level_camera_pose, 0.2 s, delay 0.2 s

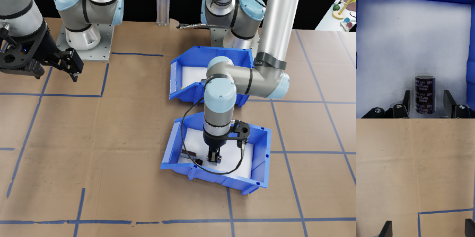R -275 478 381, -2 100 8, -100 -3 3, 88. L 174 742 280, 15 98 -16, -21 -13 -97, 47. Camera 805, 6 87 50, 100 -7 0
R431620345498600508400497503088 L544686320515598484479487403047

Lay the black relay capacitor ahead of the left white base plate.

L544689320514598484479487403047
